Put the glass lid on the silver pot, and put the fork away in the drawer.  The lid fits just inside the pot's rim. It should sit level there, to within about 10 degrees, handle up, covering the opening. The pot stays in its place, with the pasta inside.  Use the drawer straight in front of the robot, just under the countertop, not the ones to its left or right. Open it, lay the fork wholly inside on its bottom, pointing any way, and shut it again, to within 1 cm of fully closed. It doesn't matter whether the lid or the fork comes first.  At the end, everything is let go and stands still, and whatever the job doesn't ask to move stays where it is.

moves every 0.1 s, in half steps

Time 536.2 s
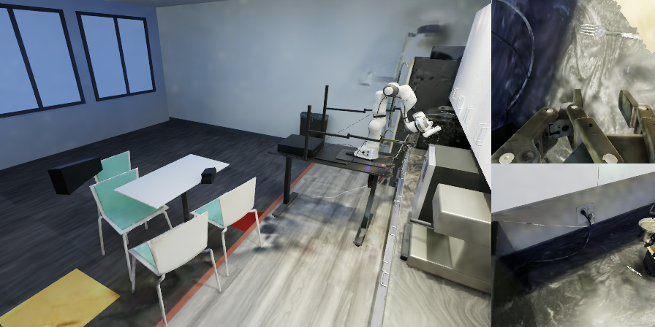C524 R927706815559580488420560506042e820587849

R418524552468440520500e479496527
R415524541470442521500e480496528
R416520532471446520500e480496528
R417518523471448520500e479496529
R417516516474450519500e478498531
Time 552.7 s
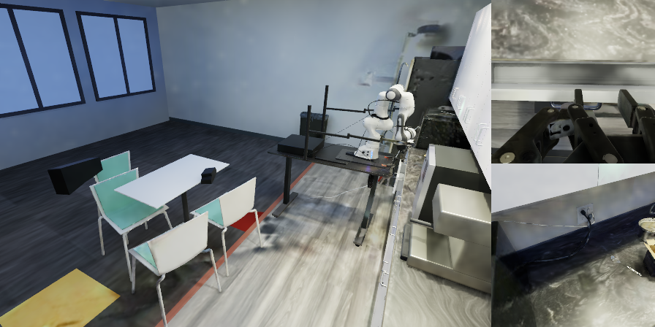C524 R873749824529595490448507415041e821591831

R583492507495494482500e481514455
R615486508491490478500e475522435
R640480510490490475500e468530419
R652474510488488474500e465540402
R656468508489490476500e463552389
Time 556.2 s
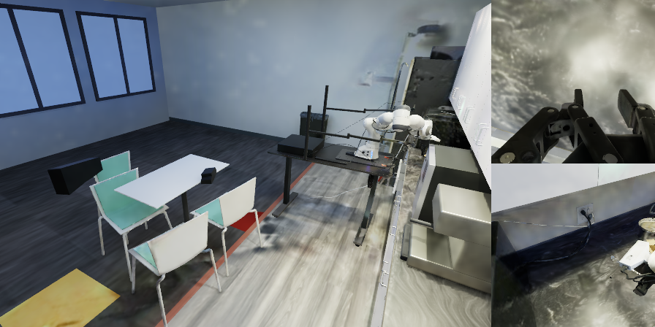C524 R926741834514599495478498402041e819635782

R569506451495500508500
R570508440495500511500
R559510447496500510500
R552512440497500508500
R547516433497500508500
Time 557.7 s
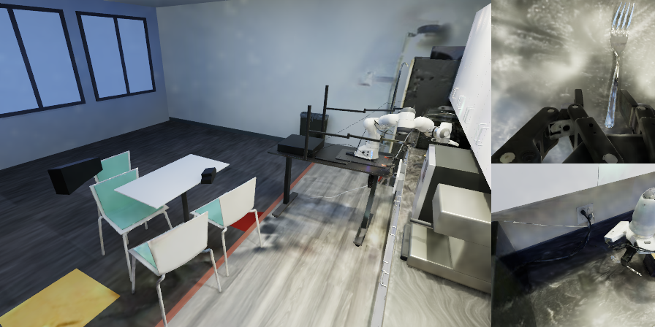C524 R944741805506599492479493402041e830640782

R502518478497502505500
R502518478497502505500
R502516482497500505500
R500516488
R499516494
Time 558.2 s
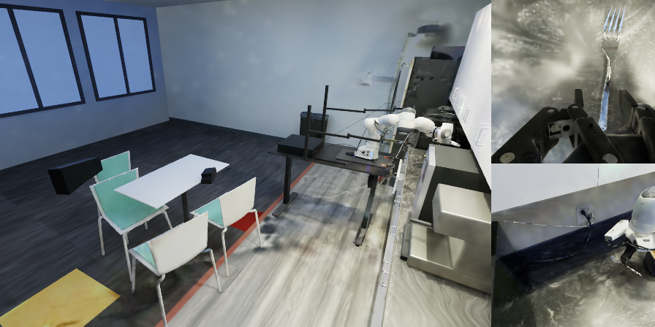C524 R945741803505599491479493403041e830641782

R498516496
R498516496
R498512496
R499508497
hold
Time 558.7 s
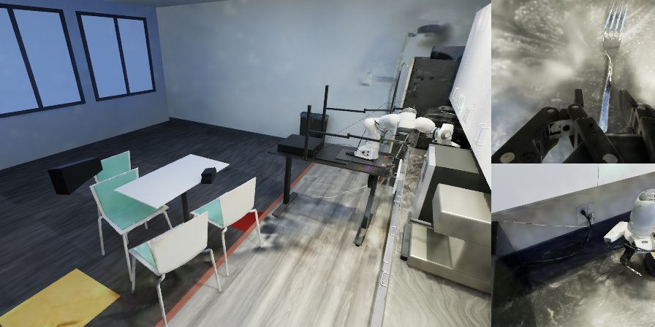C524 R945743802504600491479492403041e831641782

hold
R497498498
R497498498
R497498498
R497498498
R497498498
R497498498
R497498498
R497498498
R502516482500502500500
R506536468
R509536470
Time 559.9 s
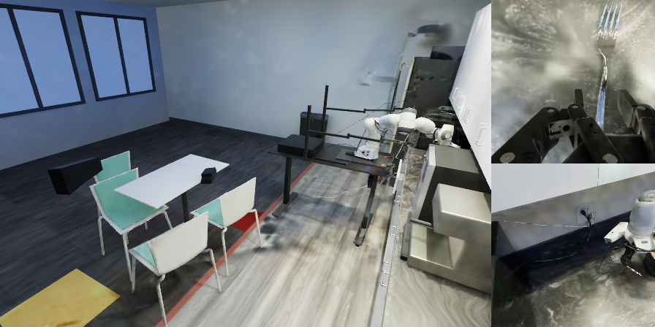C524 R944745800502599490478491403041e832641783

R516542470501502498495
R526544481502500497495
R529542488
R529544495501498494500
R528544501503498492500
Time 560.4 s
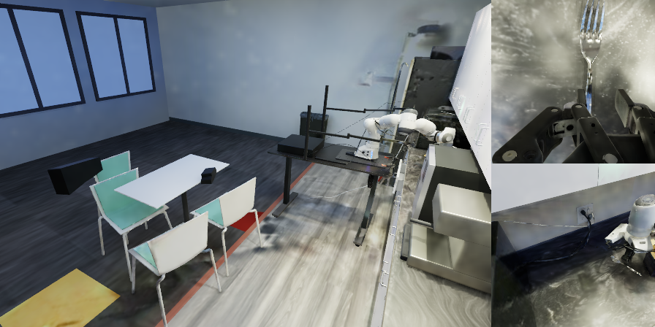C524 R944751794499599489476489403036e833643782

R527544505503498492500
R526542507503498492500
R525540509503498492500
R524540510503498492500
R524536510503498492500
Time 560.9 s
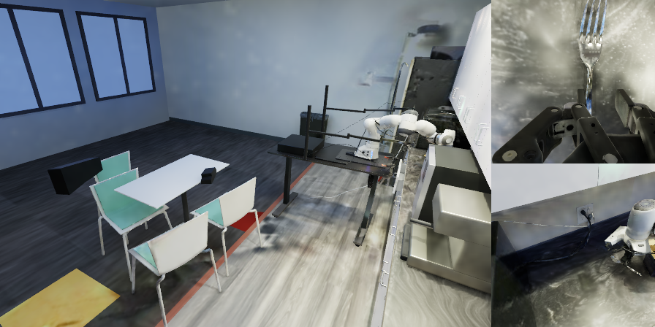C524 R944755794499599489476489403036e834645782

R523534512503498492493
R523530512503498492493
R525526513503498492487
R525524513503498492492
R524522515503498492494
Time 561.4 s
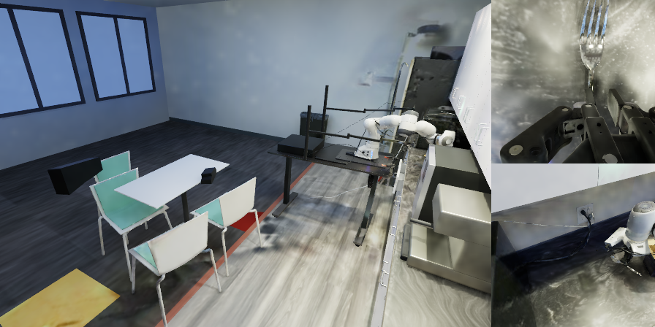C524 R944756793500599489477489403020e835646782

R522520514503498492500
R522520514503498492500
R519520512503500495500
R512514510
R508508505
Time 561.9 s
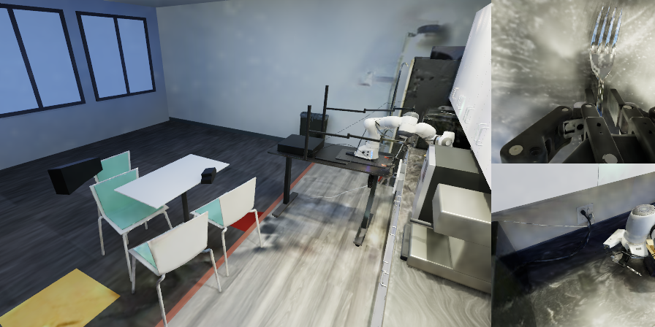C524 R947759795502600491478491403020e836649781

R504500500
hold
R497498501500500500480
R497498501500500500480
R497498501500500500484
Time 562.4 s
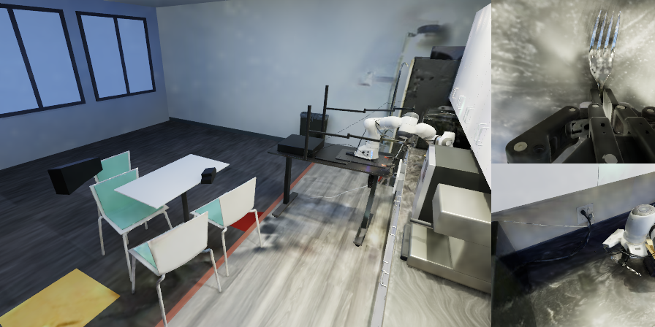C524 R947759795503600491477492403009e836650781

R496498500498500499491
R496498500500500500491
R496498500500500500491
R497498501
R497498501
R497498501
R497498501
R497498501
R497498501
R497498501
R497498501
R497498501
R497498501
R497498501
R497498501
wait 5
R499484506500502500491
R498470515500506500491
R495470537500514500491
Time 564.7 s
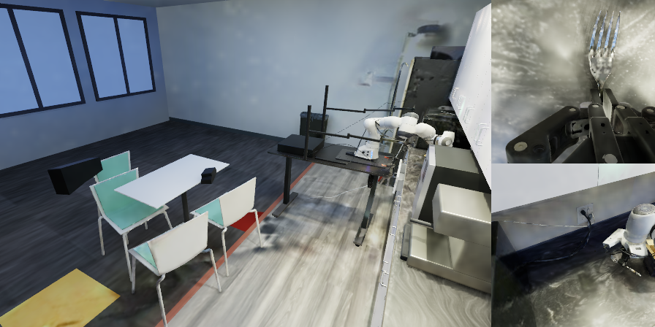C524 R948758797504600491476493403009e835650781

R491474556499524502491
R487484570498530503491
R485490573497532505491
R487492558496528507491
R489494547496524507491
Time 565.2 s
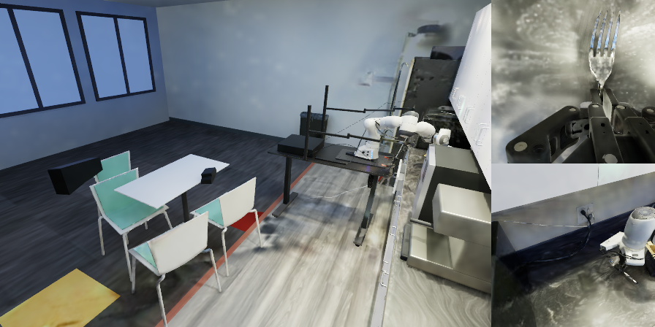C524 R946756810504600492461495408009e837648782

R492494535496522507491
R494494529494520506491
R493494522494516506491
R496498514494512506491
R497502508494508506491
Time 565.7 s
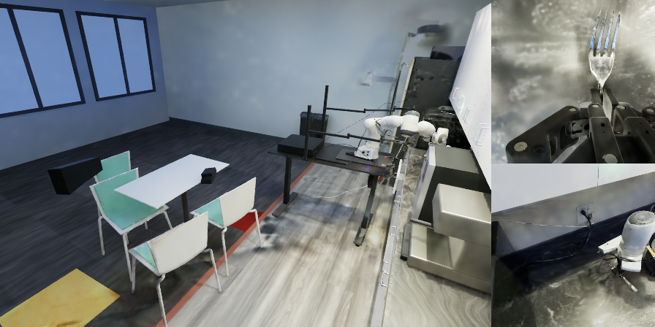C524 R945757816502600492452494412009e839647783

R498508503495506504491
R498508499495504504491
R499512497495504504491
R502514497495502504491
R505512496495502504491
